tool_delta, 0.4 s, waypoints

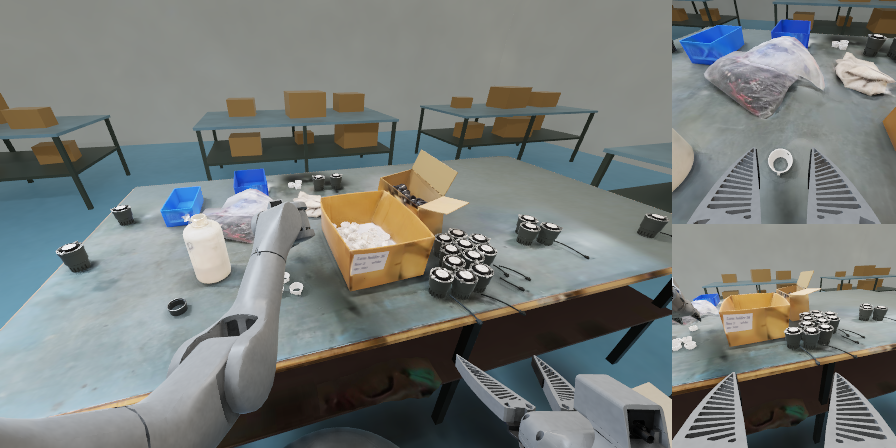R 273 426 273, -2 38 92, 100 3 1, 119. L -201 510 745, -34 64 69, 90 0 44, 68. Base. Camera 570, 0 50 86, 100 -1 0

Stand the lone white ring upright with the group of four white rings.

R500500500 L502498501501500500501 B500500500
